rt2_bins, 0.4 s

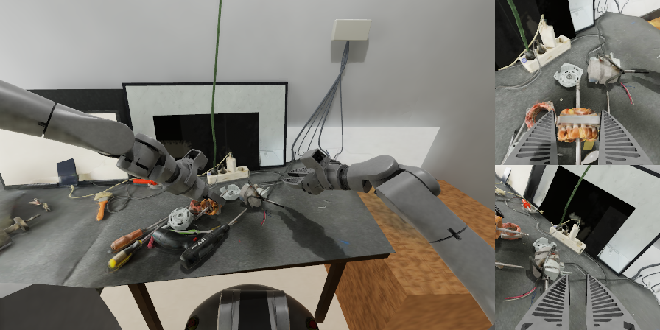R 384 -127 163, 74 46 -49, 66 -63 41, 30. L 325 149 108, 55 -30 -78, -47 -88 1, 79. Base. Camera -242 22 563, 87 0 -49, 1 -100 1

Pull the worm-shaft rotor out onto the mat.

0 101 162 130 100 129 174 192 124 122 138 127 127 72 175 128 128 128
